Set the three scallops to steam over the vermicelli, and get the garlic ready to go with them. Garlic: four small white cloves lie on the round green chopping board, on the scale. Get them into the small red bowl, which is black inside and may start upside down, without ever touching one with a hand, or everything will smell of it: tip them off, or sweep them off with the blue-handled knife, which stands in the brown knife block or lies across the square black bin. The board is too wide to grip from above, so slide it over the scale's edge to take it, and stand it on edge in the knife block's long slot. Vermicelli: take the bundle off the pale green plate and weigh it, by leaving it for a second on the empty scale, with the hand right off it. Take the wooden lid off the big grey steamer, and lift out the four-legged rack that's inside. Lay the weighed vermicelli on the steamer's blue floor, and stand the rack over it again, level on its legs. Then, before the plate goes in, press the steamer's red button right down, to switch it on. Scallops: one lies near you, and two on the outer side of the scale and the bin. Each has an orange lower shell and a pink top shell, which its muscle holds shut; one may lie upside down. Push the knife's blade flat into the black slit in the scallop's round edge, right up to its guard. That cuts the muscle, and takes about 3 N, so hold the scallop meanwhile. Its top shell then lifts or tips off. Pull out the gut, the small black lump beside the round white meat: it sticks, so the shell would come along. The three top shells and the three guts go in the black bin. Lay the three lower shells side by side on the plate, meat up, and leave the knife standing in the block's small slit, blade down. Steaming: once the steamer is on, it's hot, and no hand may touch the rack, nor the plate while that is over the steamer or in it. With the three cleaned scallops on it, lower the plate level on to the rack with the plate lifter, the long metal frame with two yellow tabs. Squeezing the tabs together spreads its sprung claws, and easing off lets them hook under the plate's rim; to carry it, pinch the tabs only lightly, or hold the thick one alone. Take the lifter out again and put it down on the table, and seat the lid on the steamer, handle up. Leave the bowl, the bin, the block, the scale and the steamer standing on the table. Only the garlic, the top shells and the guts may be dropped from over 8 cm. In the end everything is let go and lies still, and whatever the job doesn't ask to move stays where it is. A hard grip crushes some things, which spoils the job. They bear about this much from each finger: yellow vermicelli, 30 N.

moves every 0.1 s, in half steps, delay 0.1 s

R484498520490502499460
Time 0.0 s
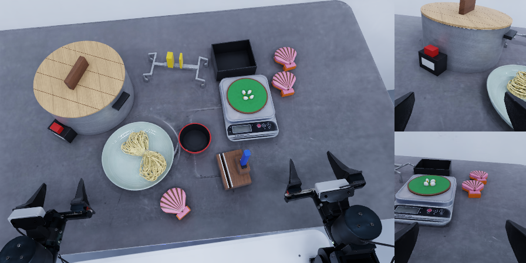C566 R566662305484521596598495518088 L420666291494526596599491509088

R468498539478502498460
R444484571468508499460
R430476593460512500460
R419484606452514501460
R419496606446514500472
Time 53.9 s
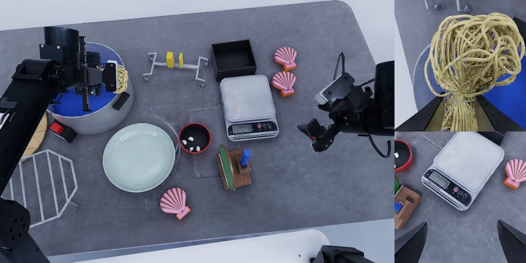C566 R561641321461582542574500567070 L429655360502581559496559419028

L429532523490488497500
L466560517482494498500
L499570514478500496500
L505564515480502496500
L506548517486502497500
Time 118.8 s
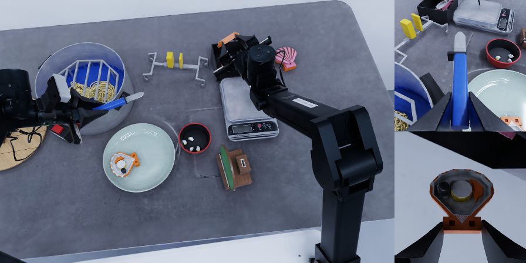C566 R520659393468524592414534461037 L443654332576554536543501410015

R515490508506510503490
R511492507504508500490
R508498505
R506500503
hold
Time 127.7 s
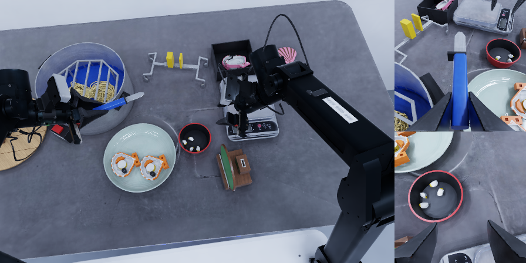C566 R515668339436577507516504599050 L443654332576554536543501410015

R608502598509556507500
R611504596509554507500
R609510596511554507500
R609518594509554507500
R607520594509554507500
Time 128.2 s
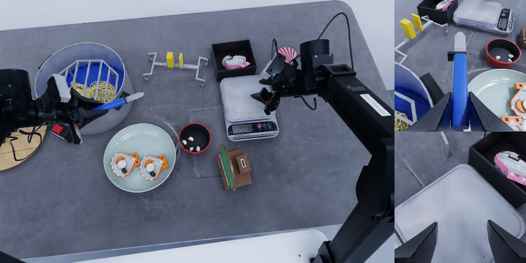C566 R543671360444573538557501582050 L443654332576554536543501410015

R609520594509554507500
R609520594512552505500
R609518594512552505500
R588510580512542505500
R570506566510534503500
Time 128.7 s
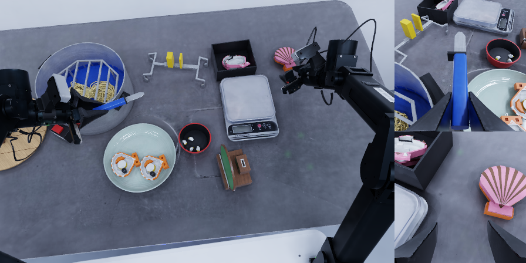C566 R568679378462570561586501552050 L443654332576554536543501410015

R536496540508520503500
R514492522506508501500
R501488510
R501490510
R501492508
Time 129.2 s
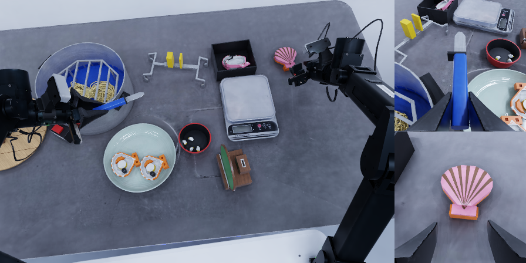C566 R575680384469568566591501541050 L443654332576554536543501410015

R499492508
R499494508
R500494504
hold
hold
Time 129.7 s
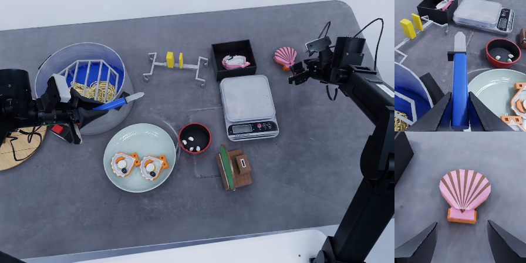C566 R575679385469567567591500541050 L443654332576554536543501410015

hold
R493520513500512500506
R487540527500522500506
R485558529500520500500
R494560523500512502500
R503534514500506500500
R505510507
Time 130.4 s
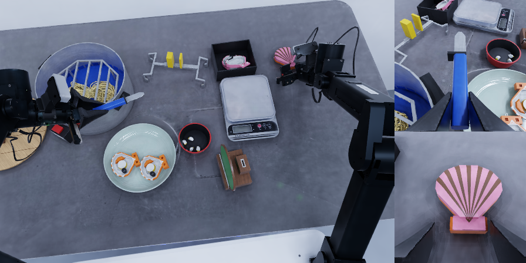C566 R572689389476567570595500532055 L443654332576554536543501410015

R504494504
R504498500
hold
hold
R502498500500502500460
R502498500500502500460
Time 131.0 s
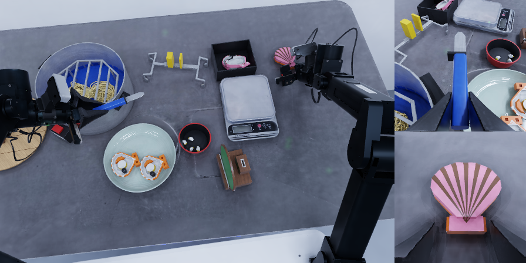C566 R572690390477567570595500532049 L443654332576554536543501410015

R500498500500500500460
R500498500502500500462
R500498500500500500462
R500498500500500500462
R500468496 L526504487500510500490
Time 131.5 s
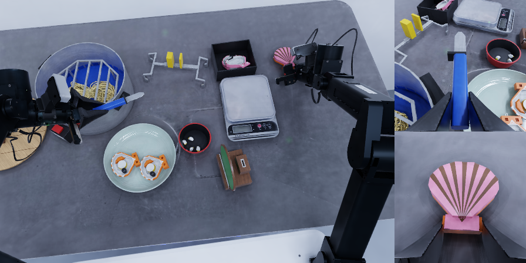C566 R573690390477567570595500531038 L443654332576554536543501410015

R503438492 L549508473498520500490
R494402483502492500490 L581512460498530498490
R487386474504484500490 L595514458498534498490
R442414442502456502490 L587510477500524496490
R404444416500430502490 L571506497500512496490
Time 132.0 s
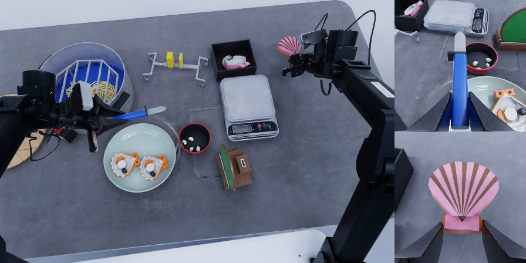C566 R572675387475567570594500534038 L455655326580554524528501404015

R378474399498412504490 L537502508
R368482394500406504490 L514502505
R369482392502404504490 L500504502
R373478390502404502490 L498504502
R373474390504404504490
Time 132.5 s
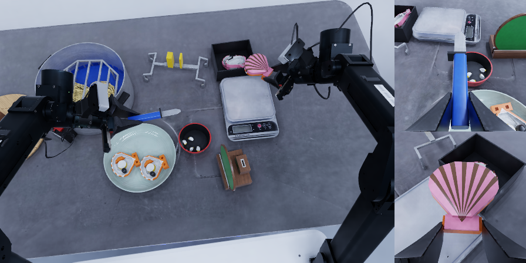C566 R548666367439567542558502581038 L464656326583553519522501402015

R375482386501404506490
R379486387497408506490
R381484387497412506490
R396486417497444508490
R413490443495472508490
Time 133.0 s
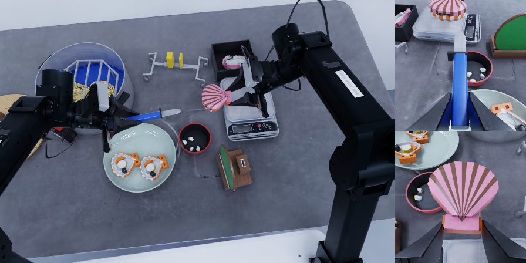C566 R516660343426566490485499599038 L464656326583553519522501403015

R452494475495492506490
R481494490495500506490
R496494496494502503490
R498494496496500504490
R497494494496500504490
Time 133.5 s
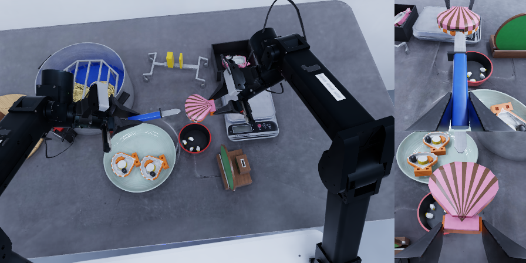C566 R508660339426566484478499598038 L464656326583553519522501403015

R497496492494500503490
R497496494496500504490
R496496496
hold
hold
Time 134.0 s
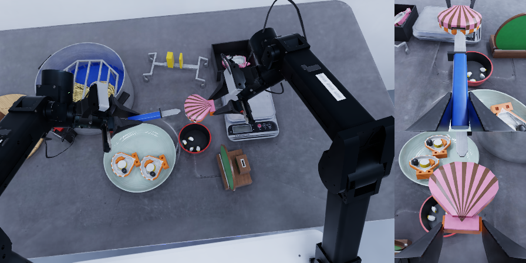C566 R508660338426565483478500598038 L464656326583553519522501403015

hold
L504498502
L506498505
L512498503
L514498503
L514498503
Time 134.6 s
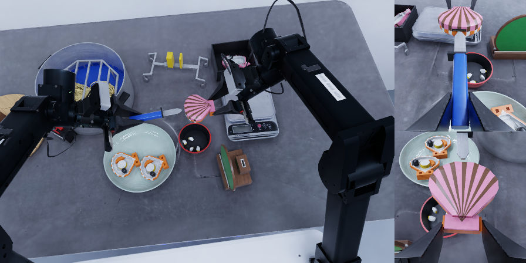C566 R508660338425564483478501598038 L465656326583553519522500403015

L512498503
L508502503
L504506502
L504510502
L504514500
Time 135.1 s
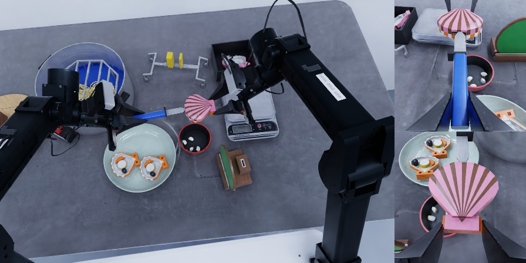C566 R508660338425564483478501598038 L467656327583553519523500403015

L508506501
L510496501
L508496501
L504496502
hold
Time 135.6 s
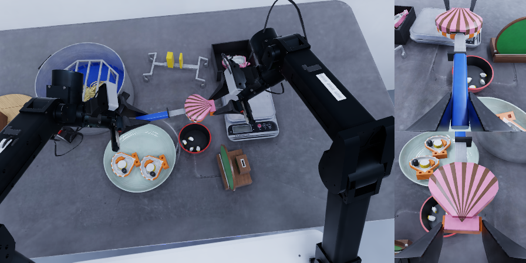C566 R508660338425564483478501598038 L469657327583553519522500403015

hold
hold
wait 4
L516500504
L532500505
L543500509
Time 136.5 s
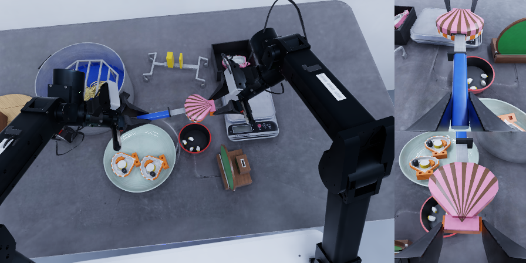C566 R508659338425564483478501598038 L470657327583553519522500403015

L543502511
L543502513
L541502510
L525502507
R492496495 L518498502
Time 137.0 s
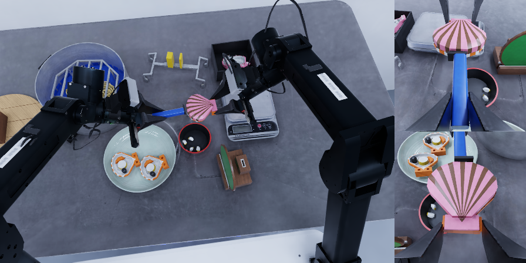C566 R509660339426565484479501598038 L479658329582554520523500403015

R492496495 L510498499
R492496495 L510496499
R492496495 L510496499
R492496495 L510498499
R492496495 L508498499
R492496495 L508496499
R492496495 L508496499
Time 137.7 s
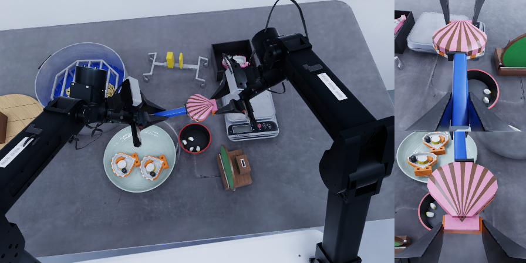C566 R509660339426566484479500598038 L480658330582554520524500403015

R494496495 L508496499
R492496495 L508496499
R492496495 L506496499
R492496495 L506494499
R492494495 L483494494
R492494495 L459494490
R494496495 L435492487
R506500503 L423496486
R519508512501504494490 L404502492497492506490
R523512514503504492490 L392502497495486506490
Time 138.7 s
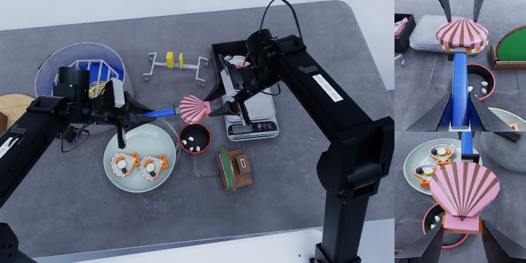C566 R505658337423561481476501597038 L471656328584551519522501402015

R521514530498520496490 L374498511497474506490
R519518546494538501490 L365494518497466506490
R522516575493562509490 L363490520498464504490
R522512593493576513490 L363490520496464504490
R521508605490582517490 L382492516496468504490
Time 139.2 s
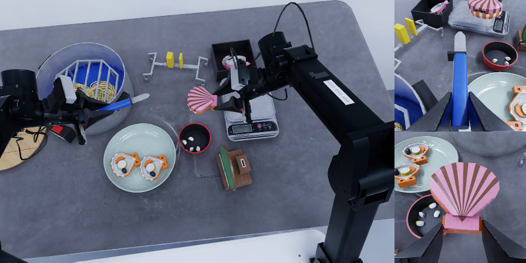C566 R510662345419559499503506600038 L443654333577552537542502409015

R523508611490586517490 L402496510496474504490
R526508613490588517490 L444504500494484501490
R528506614492590517490 L470508495494490501490
R532502614492592517490 L487508493494496501490
R533504612492592517490 L487508493494496501490
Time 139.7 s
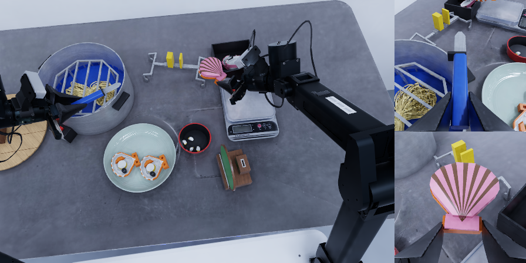C566 R516666366427552544560519577038 L430652336571552547553503415015

R533508610492592517490 L487506493494496501490
R537512608492592519490 L487506493494496501490
R534502602489592531490 L488506495496496502490
R530498594488590541490 L492504497
R515492566483578565490 L496502498
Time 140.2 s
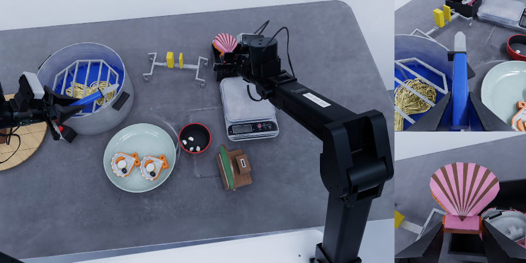C566 R521669386460550577590538522038 L428653335570554546554501416015

R502488542483566583490
R491482529484558595490
R487476529488556597490
R489474527488556597490
R487476525488554599490
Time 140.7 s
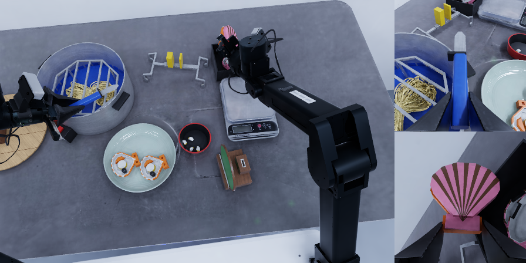C566 R517668392467542584548585477038 L428653335570554547555501416015

R498478524485552601490
R510478523485548601490
R524474523483544603490
R536472524483542605490
R542472524483538605490
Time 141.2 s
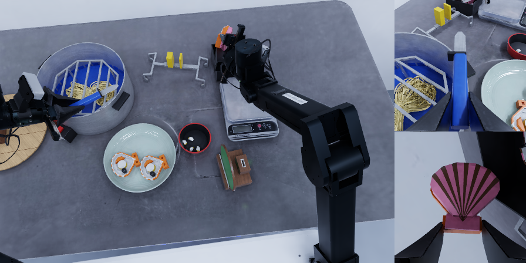C566 R514664395467531589467585459038 L428653335570554547555501416015

R540472522483536605490
R534474520487530589490
R529480515488526575490
R521488512495518544490
R515496510500512520490
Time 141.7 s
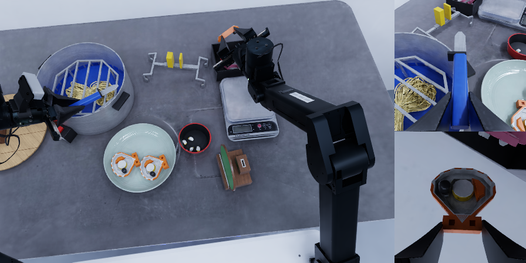C566 R519658398468522592418542462038 L428653335570554547555501416015

R511496507503508506490
R513500507502508502490
R513500507502508500490
R513500507502508500490
R510500505502506500490
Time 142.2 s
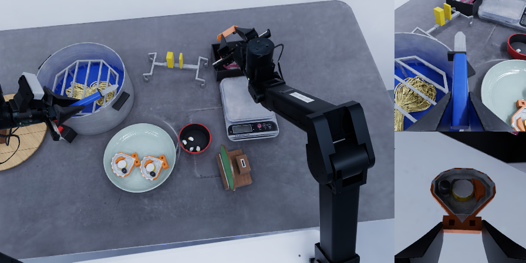C566 R520658398469521593413534463038 L428653335570554547555501416015

R508498505
R504498502
hold
hold
hold
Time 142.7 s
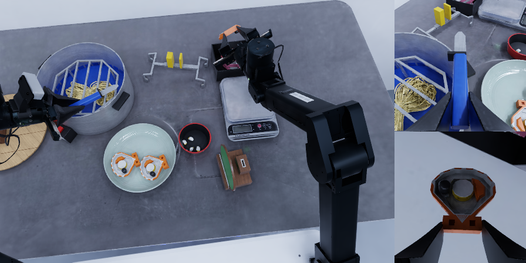C566 R521658399471520594413534466038 L428653335570554547555501416015

hold
R496500483506490479490
R491498467513480457490
R485494446520466428490
R481486436527456412490
R479490427528452402490
R480498425529450396490
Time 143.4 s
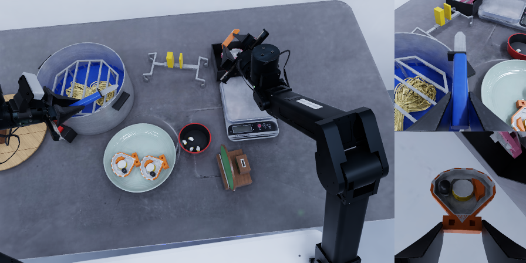C566 R519658389462524589444570457038 L428653335570554547555501416015

R480500423527450394490
R478500423529450394490
R474502421531446397490
R474506421533444399490
R466508424538436409490
